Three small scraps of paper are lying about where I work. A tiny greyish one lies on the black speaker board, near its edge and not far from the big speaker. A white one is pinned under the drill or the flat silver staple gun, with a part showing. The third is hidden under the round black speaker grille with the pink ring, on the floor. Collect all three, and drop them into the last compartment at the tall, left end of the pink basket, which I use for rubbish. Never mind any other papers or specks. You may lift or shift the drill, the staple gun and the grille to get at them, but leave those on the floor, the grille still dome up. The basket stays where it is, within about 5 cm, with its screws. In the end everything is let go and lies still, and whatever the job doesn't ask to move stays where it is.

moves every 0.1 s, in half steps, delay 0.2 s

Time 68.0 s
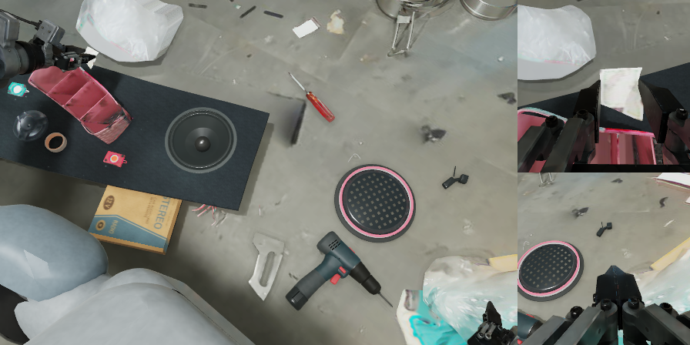C572 R618710252536558573589501455000e582611126 L394713405540571558584498445032e370594298

L399530473
L440526476
L463520482
L487508495
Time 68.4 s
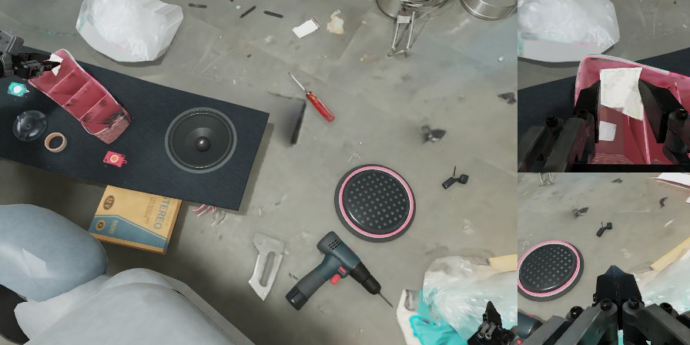C572 R618710252536558573589501455000e582611126 L373718401540570559584499445032e370597300

L496502500
L503496505
L502498504
L502498504
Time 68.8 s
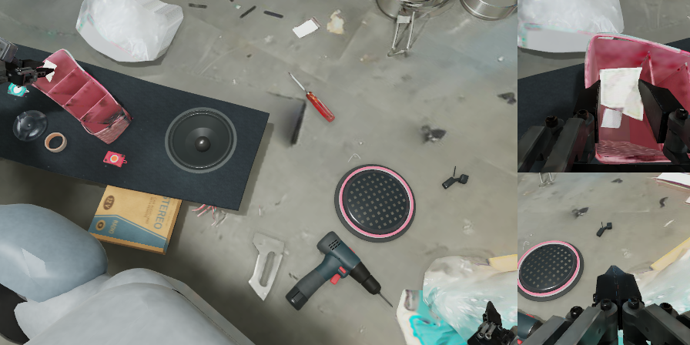C572 R618710252536558573589501455000e582611126 L369720399539571559584499445032e370599301

L502498504
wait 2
L501500502502500499514
L500500500502500499514
L499502498500500500511
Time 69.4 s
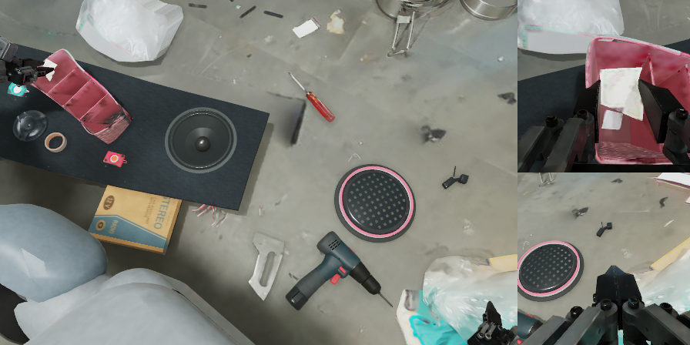C572 R618710252536558573589501455000e582611126 L369719399539570560584500445033e370599301

hold
hold
hold
hold
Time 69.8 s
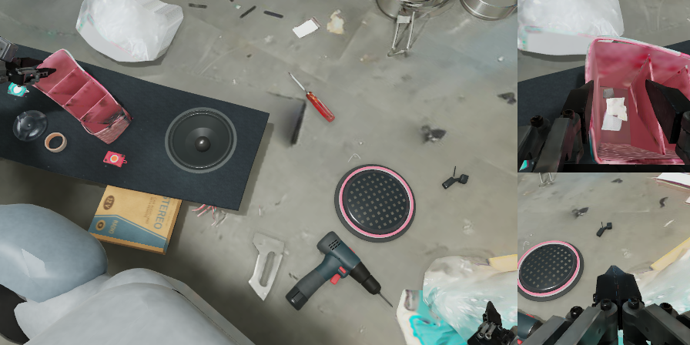C572 R618710252536558573589501455000e582611126 L369719399540570560584500445045e370599301

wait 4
L502492495500500500508
L504486489500500500508
L511472477500500500526
L519462465500500500522
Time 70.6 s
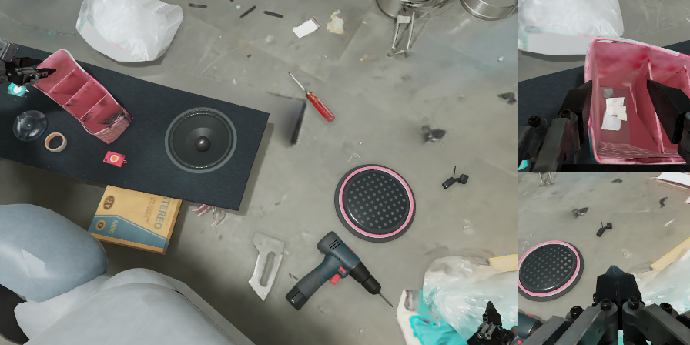C572 R618710252536558573589501455000e582611126 L369718399539570560584500445049e370597300

L521456457498500501536
L523458456497500499526
L520470468499500498523
L514484478499500498512
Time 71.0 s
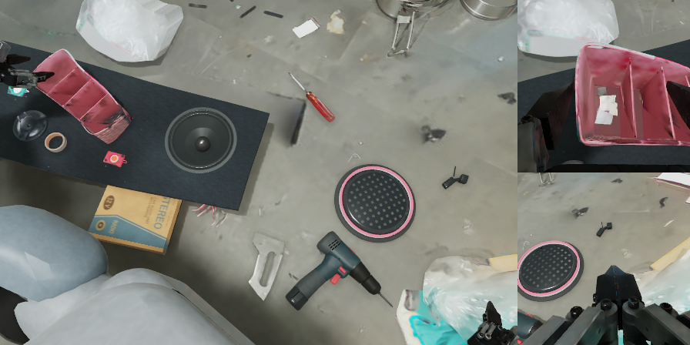C572 R618710252536558573589501455000e582611126 L371710393539570560584501446084e369589294

L510494489499502498506
L505498496
hold
hold
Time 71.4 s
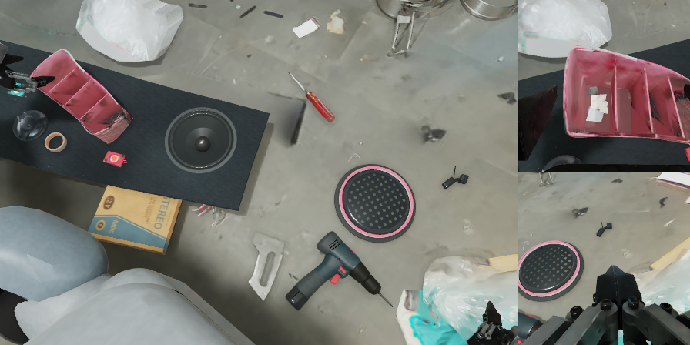C572 R618710252536558573589501455000e582611126 L374707389540569560584500445101e370585291

hold
R500500500500500500540
R500500500500500500540
R500500500500500500540
R500500500500500500540
R500500500500500500540
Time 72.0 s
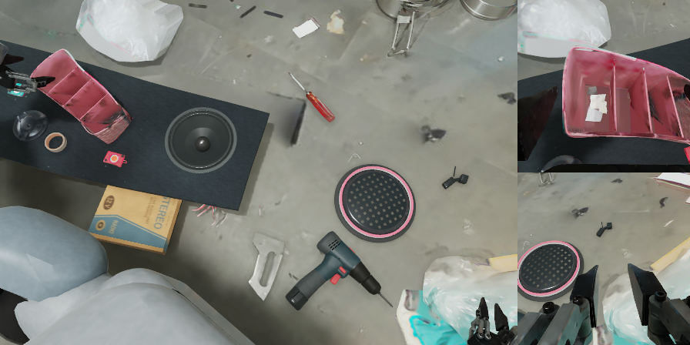C572 R618710252536558573589501455027e582611126 L374707389540570560584499445101e370585291

R500500500500500500540
R500500500500500500535
R500500500500500500522
R500500500500500500510
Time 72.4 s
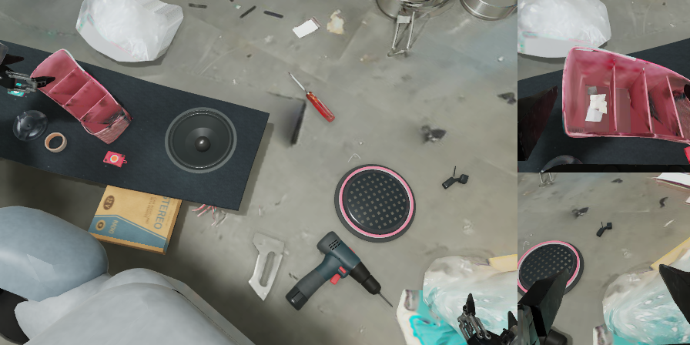C572 R618710252536558573589501455085e582611126 L374707389540570560584499445101e370585291

hold
hold
hold
hold
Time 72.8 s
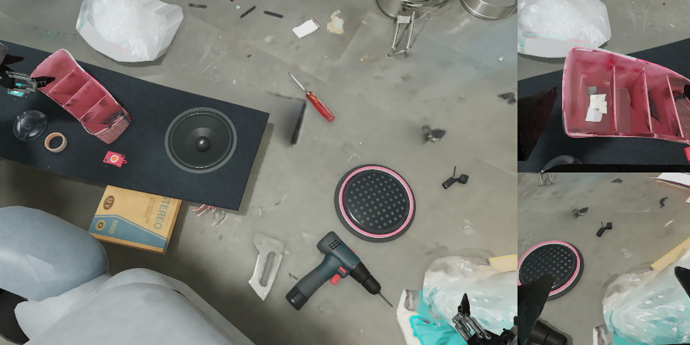C572 R618710252536558573589501455101e582611126 L374707389540570560584499445101e370585291

hold
hold
hold
hold
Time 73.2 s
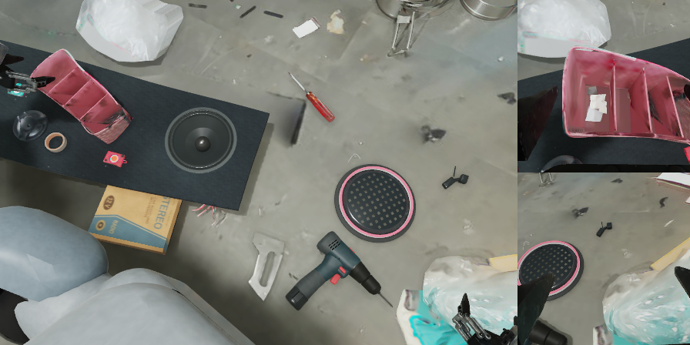C572 R618710252536558573589501455101e582611126 L374707389540570560584500445101e370585291

hold
hold
hold
hold
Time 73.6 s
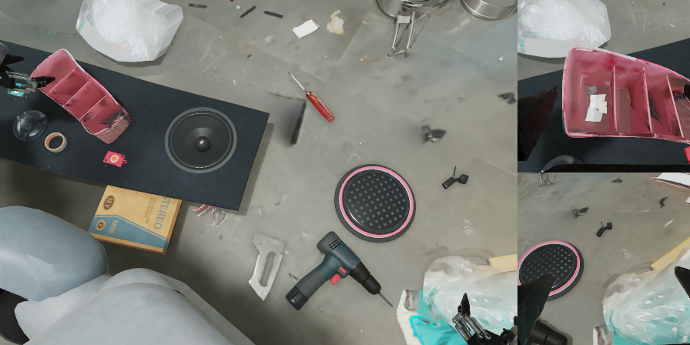C572 R618710252536558573589501455101e582611126 L374707389540570560584500445101e370585291

hold
hold
hold
hold
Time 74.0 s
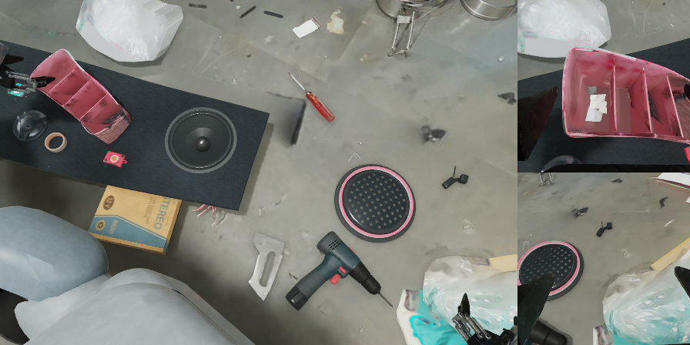C572 R618710252536558573589501455101e582611126 L374707389540570560584500445101e370585291

done
